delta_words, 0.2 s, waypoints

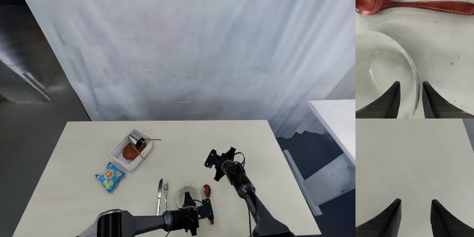R 234 784 417, 4 79 62, 47 -56 68, 30. L 90 890 223, 13 93 35, 17 33 -93, 21. Camera 955, 2 75 66, 100 -3 0

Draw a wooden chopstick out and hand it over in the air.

R left 32 up 5 away 13 tipaway 1 ccw 3 tipright 3 open 1 L left 8 up 6 near 5 tipleft 2 open 1
